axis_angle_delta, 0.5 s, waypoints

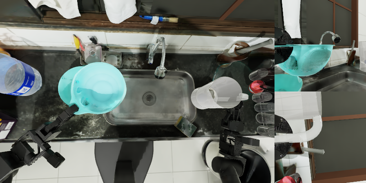R 375 -548 189, 98 -17 14, -15 -98 -10, 17. L 333 206 235, 69 -73 -1, -1 1 -100, 3. Camera 299 5 856, 16 -9 -98, -2 -100 9

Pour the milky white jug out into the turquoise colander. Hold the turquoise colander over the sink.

right position: 3.3 2.3 0.3; rotation: -0.01 -0.04 1.00 19.4; gripper: 0.0
left position: -0.4 -7.5 -2.0; rotation: -0.04 -0.02 -1.00 8.7; gripper: 0.0
